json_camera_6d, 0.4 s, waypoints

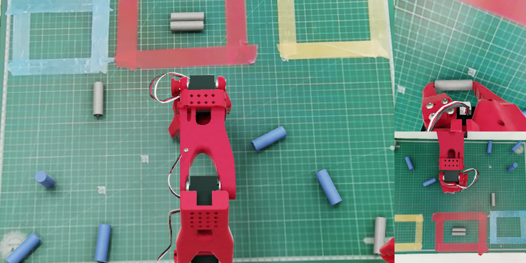R 0 -9 885, 1 27 96, 93 -36 9, 48. Camera 871, -1 -26 -96
{"arm": {"position": [0.000, -0.009, 0.885], "rotation": [-0.368, -0.895, 0.252, 0.930, -0.357, 0.090], "gripper": 0.048}}

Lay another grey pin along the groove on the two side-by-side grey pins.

{"arm": {"position": [-0.003, -0.062, 0.872], "rotation": [-0.281, -0.960, 0.000, 0.960, -0.281, -0.006], "gripper": 0.041}}
